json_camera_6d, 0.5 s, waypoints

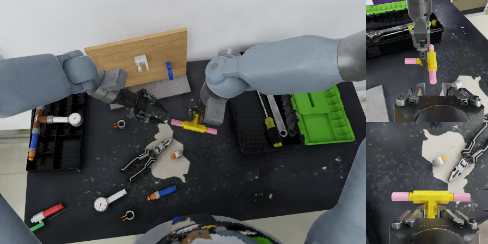R 41 -5 903, -20 34 92, -97 -23 -13, 24. L -59 -15 863, 67 36 65, -18 93 -32, 36. Camera 940, 0 -34 -94
{"right": {"position": [0.041, -0.005, 0.903], "rotation": [-0.163, 0.915, -0.370, -0.965, -0.226, -0.132], "gripper": 0.024}, "left": {"position": [-0.059, -0.015, 0.863], "rotation": [0.721, -0.098, -0.686, -0.182, 0.928, -0.324], "gripper": 0.036}}

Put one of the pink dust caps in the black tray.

{"right": {"position": [0.041, -0.005, 0.903], "rotation": [-0.162, 0.915, -0.370, -0.965, -0.225, -0.133], "gripper": 0.000}, "left": {"position": [-0.030, 0.001, 0.887], "rotation": [0.719, -0.121, -0.684, -0.165, 0.927, -0.337], "gripper": 0.036}}
